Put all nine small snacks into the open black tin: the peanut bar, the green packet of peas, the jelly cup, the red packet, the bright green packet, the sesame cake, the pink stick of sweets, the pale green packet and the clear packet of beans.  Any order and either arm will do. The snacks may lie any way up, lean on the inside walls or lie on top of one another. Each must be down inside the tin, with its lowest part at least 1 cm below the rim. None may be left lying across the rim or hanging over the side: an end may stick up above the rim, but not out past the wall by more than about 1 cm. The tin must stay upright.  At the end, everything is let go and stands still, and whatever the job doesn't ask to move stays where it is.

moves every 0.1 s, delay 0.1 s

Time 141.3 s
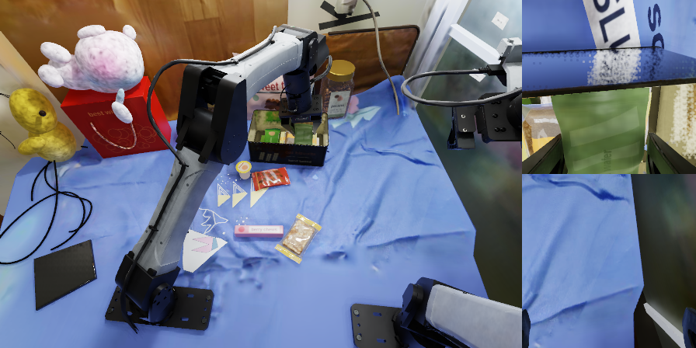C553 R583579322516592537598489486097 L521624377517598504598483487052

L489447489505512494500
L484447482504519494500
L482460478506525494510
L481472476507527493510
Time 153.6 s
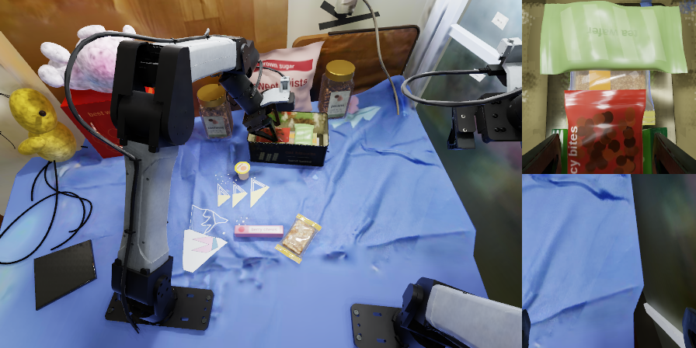C553 R583579322516592537598489486097 L503622378554584492487499401059

L498503500
L498503500
L501478501501500503500
L503454501503501505500
L502435494507500508500
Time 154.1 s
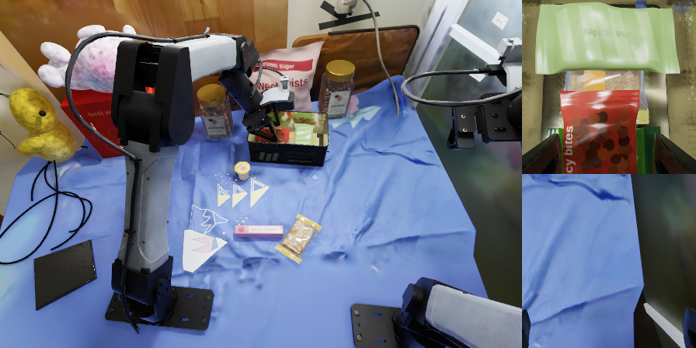C553 R583579322516592537598489486097 L502620376552584489487495401059

L501424488511499510500
L498443472509499511494
L498456467510498510494
L493472460507498510500
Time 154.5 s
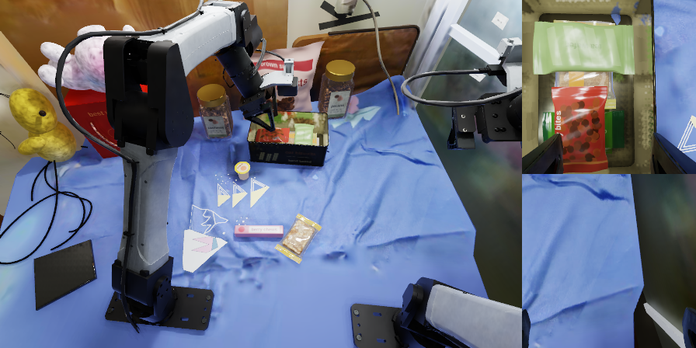C553 R583579322516592537598489486097 L501606370544589489487494401055

L493484467504497509500
L493490467504497509500
L493491464506497509500
L492489458506497510500
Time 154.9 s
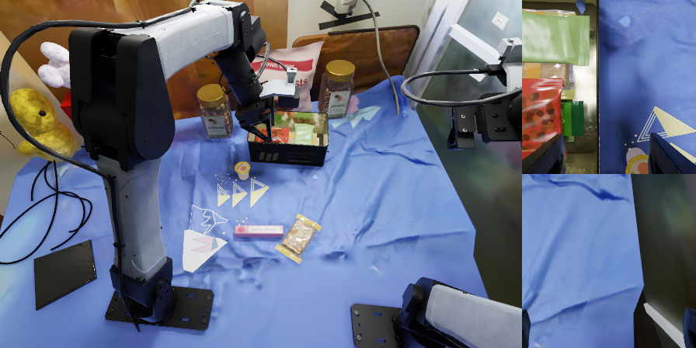C553 R583579322516592537598489486097 L498606359536593489489493401054

L495484470507498507500
L494488471507497507500
L493495468507497508500
L492498460506497510500
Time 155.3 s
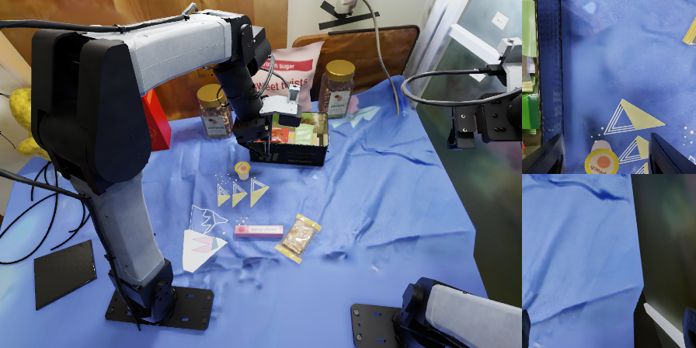C553 R583579322516592537598489486097 L496607347529595490490493401054

L495493473507497507500
L494494475507496507500
L492498471507496508500
L491502462506497509500
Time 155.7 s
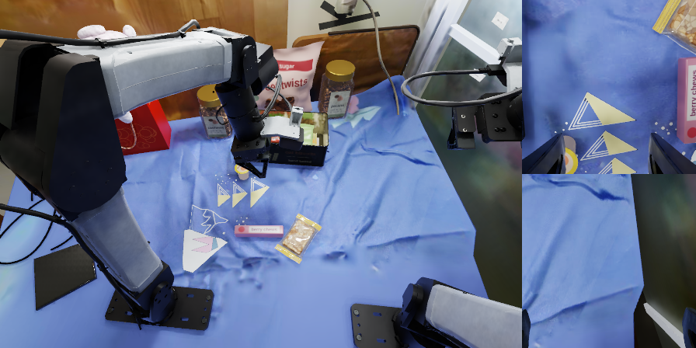C553 R583579322516592537598489486097 L494610336521597491491492401054

L494497475507497506500
L494498477508496507500
L493502473508496507500
L491505465507496509500
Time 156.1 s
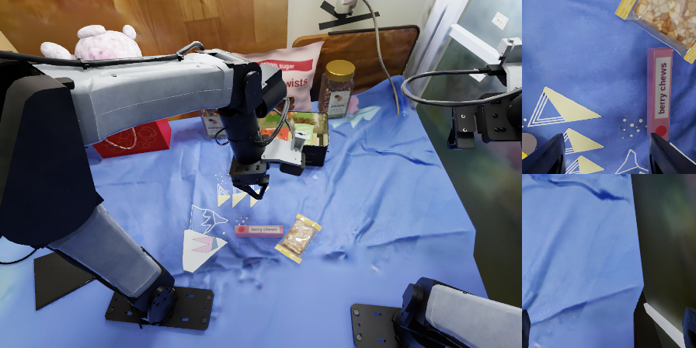C553 R583579322516592537598489486097 L492613325513599491492492401054

L494499478507496506500
L495504485508496505500
L496509488508496505500
L495512485507497506500
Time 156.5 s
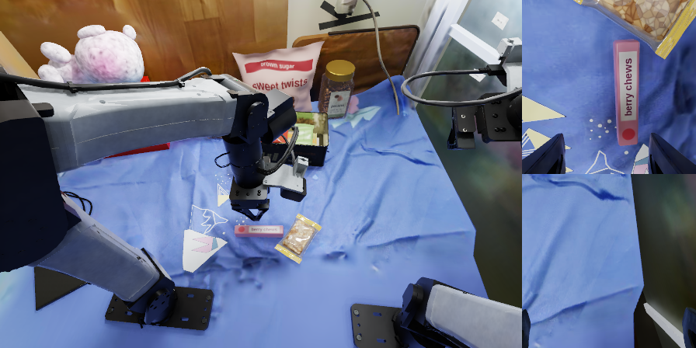C553 R583579322516592537598489486097 L490618316506600492494493400054

L496509489507496505500
L497503494508497503500
L499501499507497501500
L500501502507498500500
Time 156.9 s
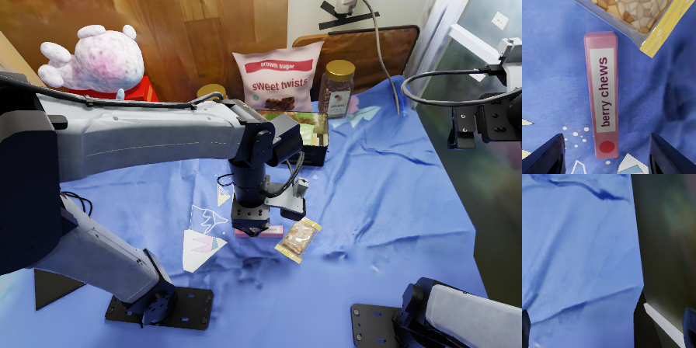C553 R583579322516592537598489486097 L489624311499600493496493400054

L501501503507499500500
L500501503506499500500
L501501503506500501500
L500502503505500501500
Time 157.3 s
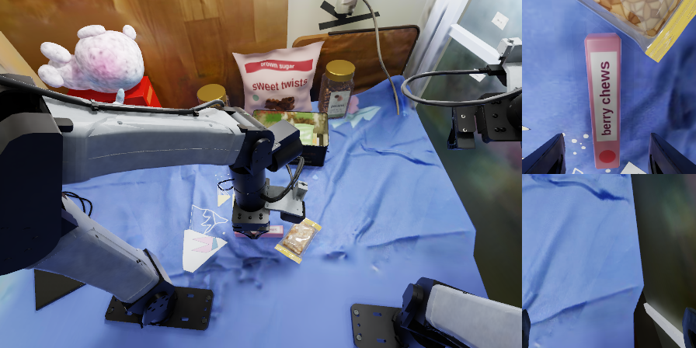C553 R583579322516592537598489486097 L489626311500600494497494400054

L500504502505500501500
L500502502505500501500
L500499502505500501500
L501496502505500501500
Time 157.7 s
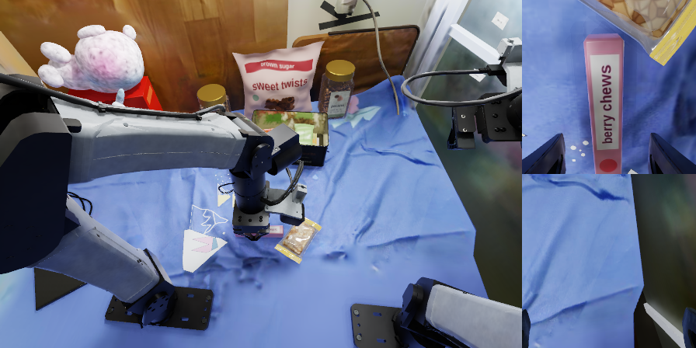C553 R583579322516592537598489486097 L489628311500600495497495400054

L501496502505500501500
L501496502504500501500
L501496502504500501500
L501496502505500501500
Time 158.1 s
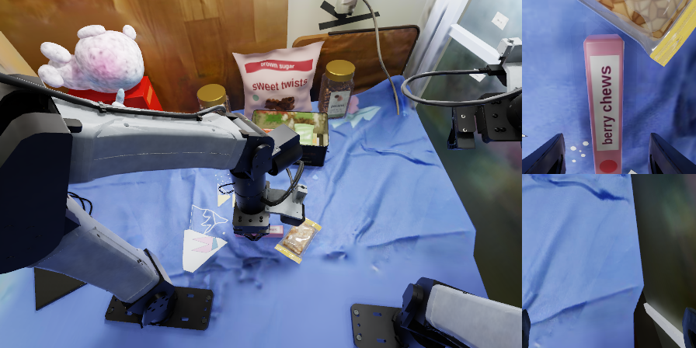C553 R583579322516592537598489486097 L489628311500600495497495400054

L501495503505500501500
L501495503505499500500
L501495503505499500500
L501495502505500500500
L501495503505500500500
L501495503505500500500
L501495503505500500500
L501495503505500500500
L501495503505500500500
L501495502504500500500
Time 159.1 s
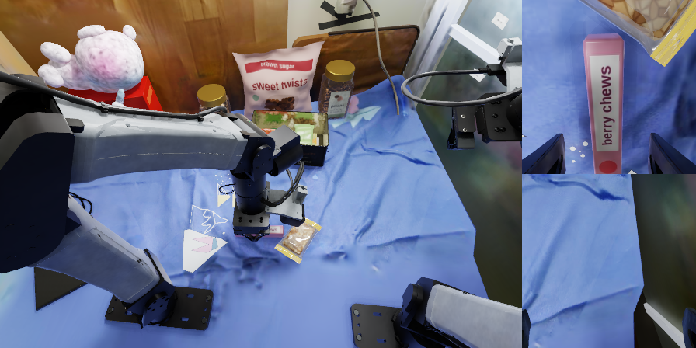C553 R583579322516592537598489486097 L489629311499600496497496400054

L501495502503500500500
L501496502
L501496501
L501496501
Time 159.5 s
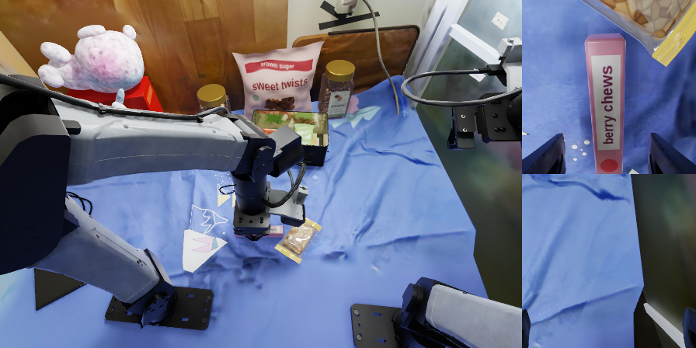C553 R583579322516592537598489486097 L489628311498600497497497400054

L501496501
L501496501
L501496501
L501496501
L504504500
L506511500501499499500
L505517499
L500521497
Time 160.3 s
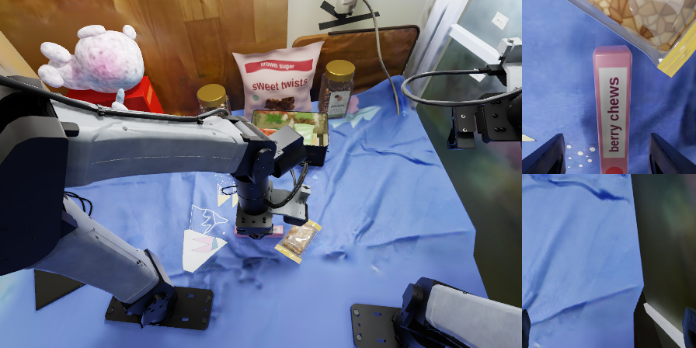C553 R583579322516592537598489486097 L491628312501600500496500400054

L498520496498499503500
L497516497498499503500
L497512497
L497510498
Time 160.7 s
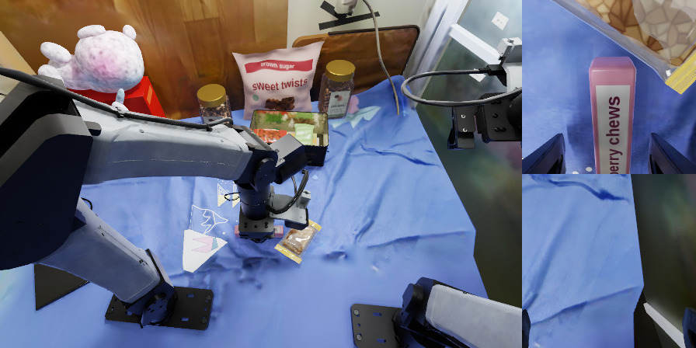C553 R583579322516592537598489486097 L491633312501600500498500400054

L497509498498500502460
L497508498498500502460
L497507498498500502469
L497507498498500502481
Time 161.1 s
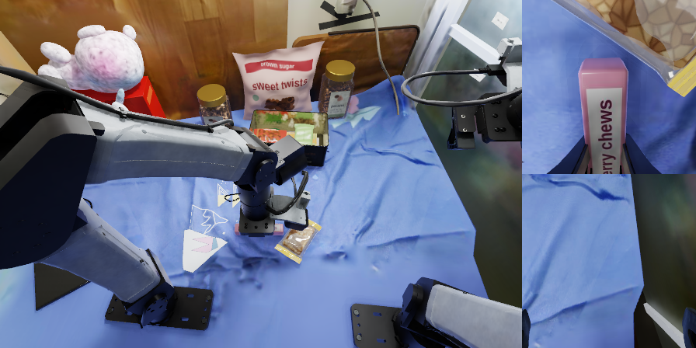C553 R583579322516592537598489486097 L491633312501600500498500400020

L497507498498500502481
L497507498499500502481
L502484503501500499490
L506461509503500497490
L511452522503500497490
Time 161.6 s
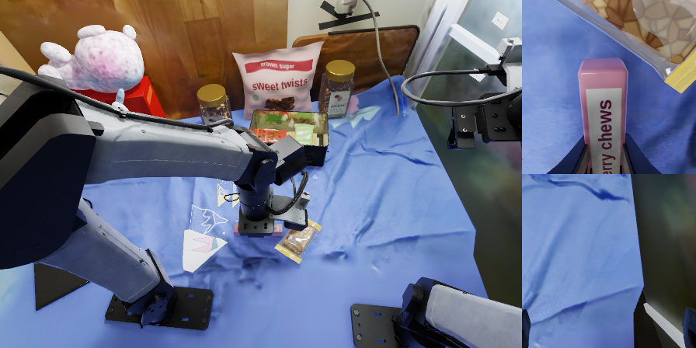C553 R583579322516592537598489486097 L490632311499600498498498400020

L520452538504501496490
L518465542502502498490
L517476542501503500490
L516481541501504500490
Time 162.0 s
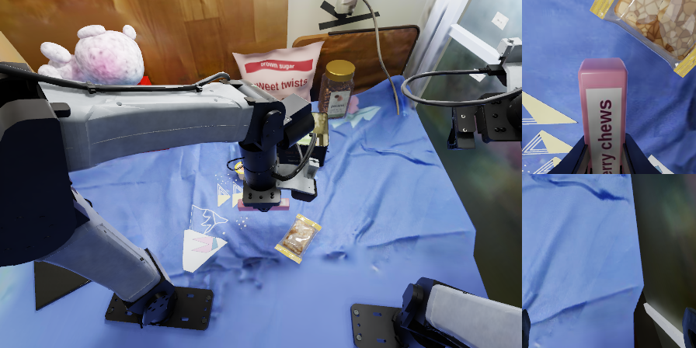C553 R583579322516592537598489486097 L495617320501600501499501400020

L517481542502505499490
L517482542502505499490
L518483543502505499490
L518485543502504499490
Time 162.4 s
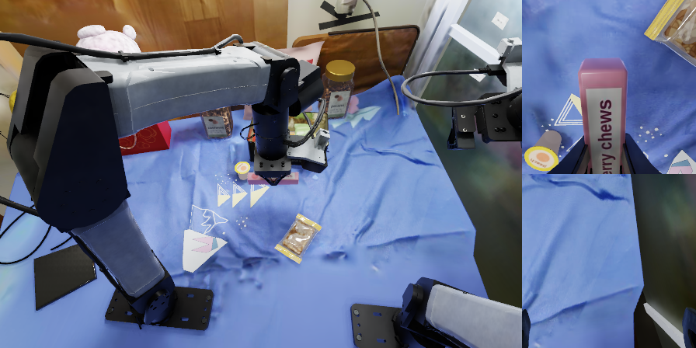C553 R583579322516592537598489486097 L500610332502600502496502400020

L518486544502504499490
L517487544502504499490
L511493532501503499490
L511496533501503499490
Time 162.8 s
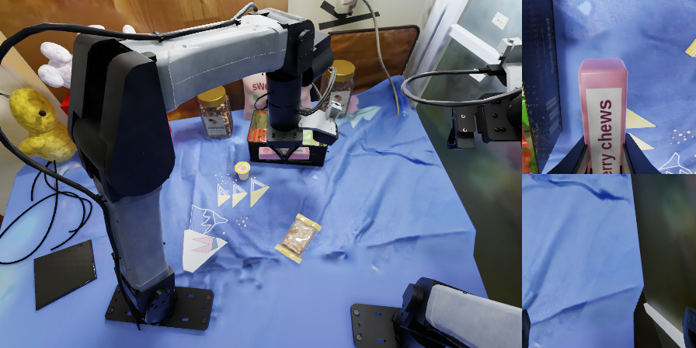C553 R583579322516592537598489486098 L506605344503600504494505400020

L513497536501503500490
L518497545502503499490
L511500533501503500490
L510504534502503498490
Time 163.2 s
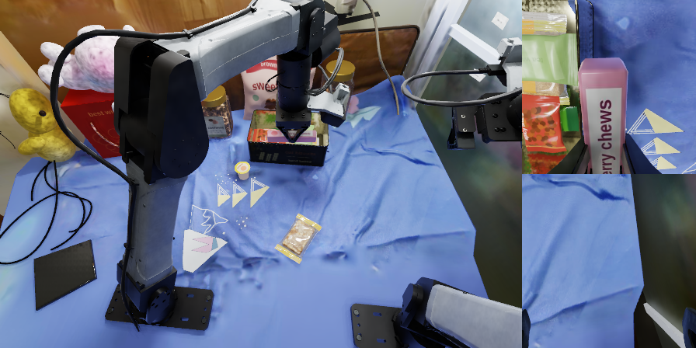C553 R583579322516592537598489486098 L511603355503600506492506400020

L512506538504503497490
L516509545505503496490
L509511532503503498490
L506520524
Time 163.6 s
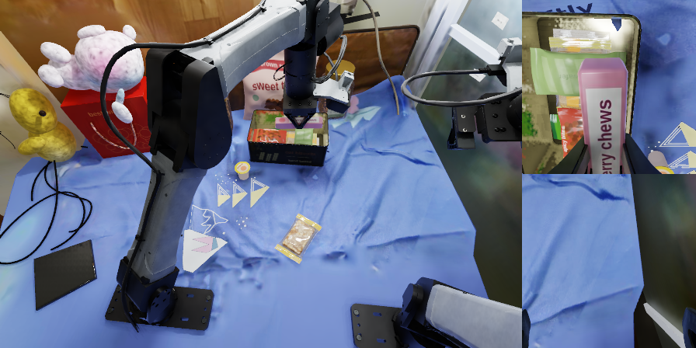C553 R583579322516592537598489486098 L516604365507599510491511401020

L505524521
L506527523501502499490
L504528520
L502521516
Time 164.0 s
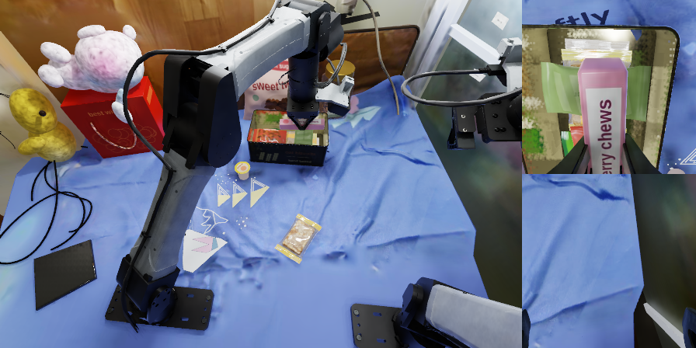C553 R583579322516592537598489486098 L518610370507599511489512401020

L500519512499502501490
L499517510
L499517510
L498517508499501501490
